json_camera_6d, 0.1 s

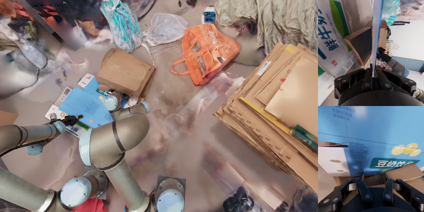R -275 -97 1220, -5 -28 96, -93 -33 -14, 64. L -514 73 1127, 88 -35 32, 16 -42 -89, 6. Camera 1255, -6 -24 -97
{"right": {"position": [-0.275, -0.097, 1.220], "rotation": [-0.352, 0.904, 0.242, -0.935, -0.326, -0.142], "gripper": 0.064}, "left": {"position": [-0.514, 0.073, 1.127], "rotation": [-0.448, -0.837, 0.313, 0.159, -0.420, -0.894], "gripper": 0.006}}

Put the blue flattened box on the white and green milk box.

{"right": {"position": [-0.274, -0.093, 1.232], "rotation": [-0.353, 0.905, 0.240, -0.935, -0.327, -0.140], "gripper": 0.064}, "left": {"position": [-0.556, 0.102, 1.118], "rotation": [-0.409, -0.858, 0.312, 0.176, -0.410, -0.895], "gripper": 0.000}}
